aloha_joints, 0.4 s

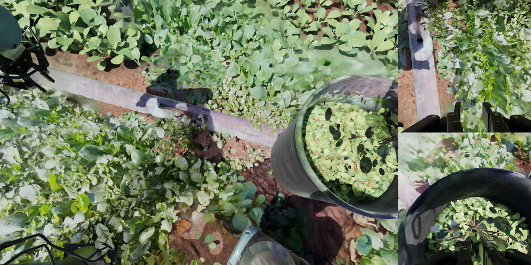R joints 57 -97 97 -81 -108 -63, 367 -479 690, -29 -18 -94, -53 85 1, 15. L joints 94 -80 93 -98 -99 -61, 529 430 596, -7 -16 -99, -91 42 0, 33. Camera 166 -50 1135, 37 3 -93, 3 -100 -2
[1.635, -1.390, 1.619, -1.718, -1.728, -1.060, 0.38, 1.002, -1.688, 1.684, -1.412, -1.886, -1.102, 0.17]

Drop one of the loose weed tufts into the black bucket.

[1.635, -1.390, 1.619, -1.718, -1.728, -1.060, 0.38, 1.000, -1.688, 1.687, -1.415, -1.888, -1.104, 0.05]
